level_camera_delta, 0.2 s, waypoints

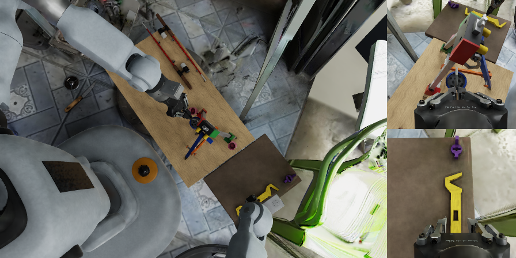R 246 1219 -25, 21 97 15, 57 0 -82, 38. L -7 1090 275, 44 87 -23, -45 -1 -89, 5. Camera 1424, 0 98 21, 100 0 0

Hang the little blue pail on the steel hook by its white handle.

R500500500500500500502 L507503491500501498495
